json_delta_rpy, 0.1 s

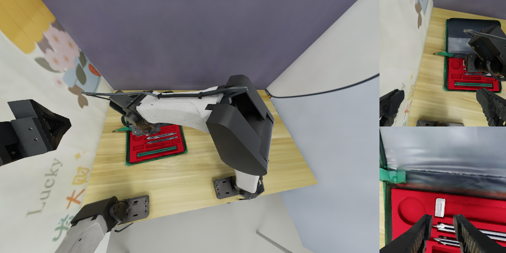R 297 127 52, 24 18 -96, 10 -98 -15, 24. L 176 247 334, 61 6 -79, 10 -100 0, 81. Camera 53 13 518, 44 -17 -88, -18 -98 9

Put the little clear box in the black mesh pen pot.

{"right": {"position": {"x": -0.8, "y": 0.2, "z": -0.3}, "rotation": {"roll": 0.1, "pitch": 0.0, "yaw": 0.0}, "grip": 0.31}}
